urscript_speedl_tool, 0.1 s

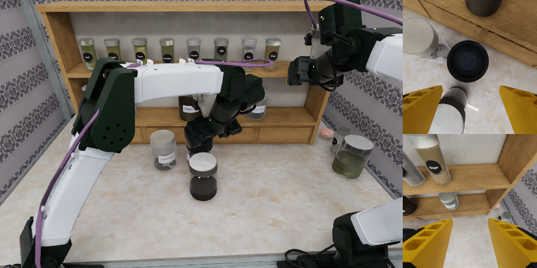R 282 228 597, 8 54 84, 100 -1 -9, 58. L 22 392 550, -20 86 46, 90 -2 44, 92. Camera 530, 0 57 82, 100 0 0

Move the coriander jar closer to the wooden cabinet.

speedl(in_tool([-0.005, -0.005, 0.002, 0.02, -0.04, -0.01]), a=5) # right
rq_move(95) # right
speedl(in_tool([-0.002, -0.008, 0.001, -0.02, -0.03, 0.01]), a=5) # left
rq_move(0) # left
